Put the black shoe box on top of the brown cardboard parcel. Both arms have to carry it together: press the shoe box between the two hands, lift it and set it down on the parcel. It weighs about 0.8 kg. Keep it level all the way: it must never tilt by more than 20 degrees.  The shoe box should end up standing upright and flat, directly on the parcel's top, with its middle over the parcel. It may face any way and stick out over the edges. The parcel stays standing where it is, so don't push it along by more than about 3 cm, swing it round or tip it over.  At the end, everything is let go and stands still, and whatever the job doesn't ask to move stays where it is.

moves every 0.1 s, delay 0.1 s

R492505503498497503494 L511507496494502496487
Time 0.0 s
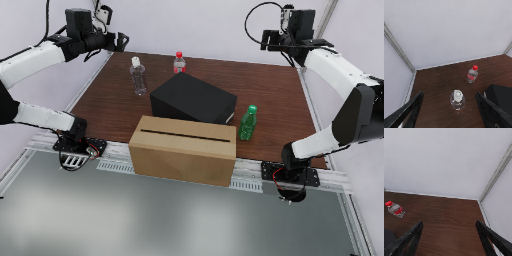C548 R580595453501531595600499500093 L429601465535529589593505462093

R485509505495493507494 L522514491488504492487
R474517510491489512490 L539521484481507488477
R466522513488486515493 L550523478477509485485
R458522515486484519490 L557521470474510484476
R453518515485482523493 L559516465472510483485
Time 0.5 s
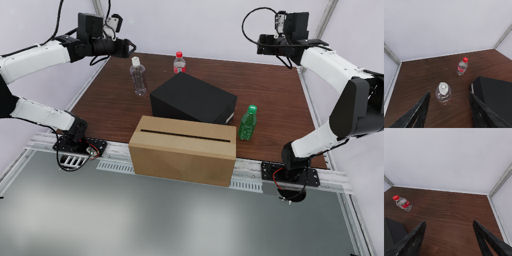C548 R575604455490541591599508507082 L441610460544542579589492455066

R449515513483482526490 L558513460472509485477
R446517511481481527493 L556513457472508487485
R446518508479482527490 L550514455473506490477
R446519504478483527494 L545513455474505492485
R447518500476484527490 L538511456475503494477
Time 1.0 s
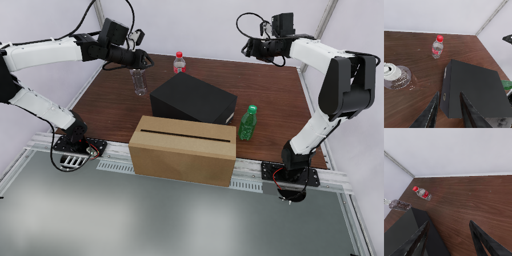C548 R558618461459557571589542518067 L464622442560561553580465451029

R448516498475484527493 L534509457477502495485
R450514496474485527490 L530508458478501497477
R452513494474486526494 L528508458480501498485
R454512490472487526495 L525508459481501499492
R455510489472487525500 L522508460482501500500
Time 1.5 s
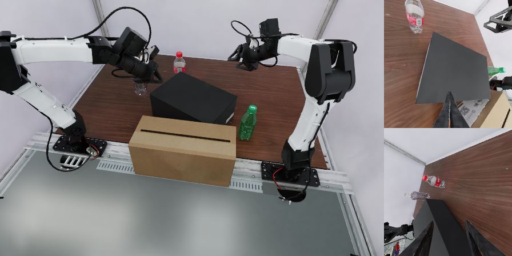C548 R543630461434561544571570510056 L476630425561572532577454457000

R458507488471488525500 L519508461483500501500
R461506488470488525500 L518507462484499501500
R464505487470489523500 L516508463485499501500
R467505487470490522500 L515509465487499501500
R471503488474491519500 L513508470489499501500
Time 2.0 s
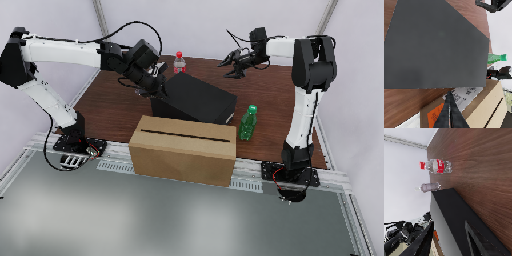C548 R532639459417552517551585487055 L482637410558579517579450463000

R475501489477492517500 L512508475491500501500
R481498493484493513500 L508510481493500501500
R484496496489494510500 L505513486495500501500
R488492497494495507500 L503509491496500500500
R490490497496496506500 L502507495
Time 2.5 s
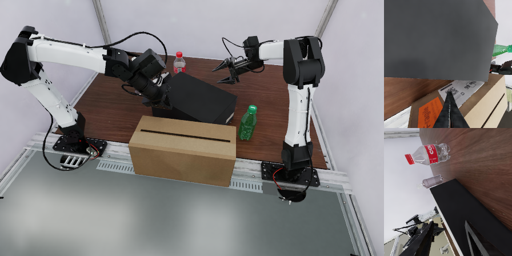C548 R527644458410544504541586471055 L483642403556582511580450466000

R491489496498497505500 L503503498
R491489496498497504500 L504500499
R492490497499497504500 L503501498
R492490497500497504500 L503501498
R493491498500497503500 L502500499
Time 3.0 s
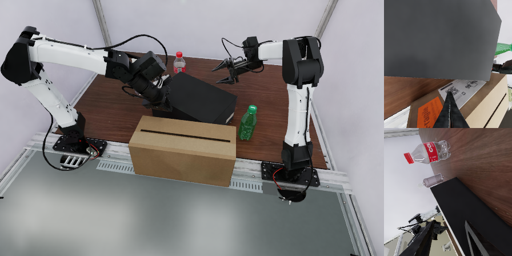C548 R526643457409542502540587470055 L484642402556582510580450466000

R495493499
R498496500
hold
R501504499
R501503500
